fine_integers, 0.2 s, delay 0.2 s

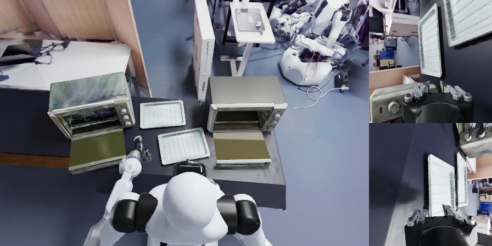R 360 -19 57, 77 33 -55, 54 13 83, 33. L 499 274 122, 87 2 -50, -50 -1 -87, 27. Camera -140 24 1312, 53 -1 -85, 1 -100 2
36024,-1851,5679,14257,19427,11108,3311,49936,27388,12155,-15931,15621,-9093,2708

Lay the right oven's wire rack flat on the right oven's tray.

35422,-6478,10215,12975,20207,11740,4976,49927,27391,12149,-15933,15624,-9092,2722
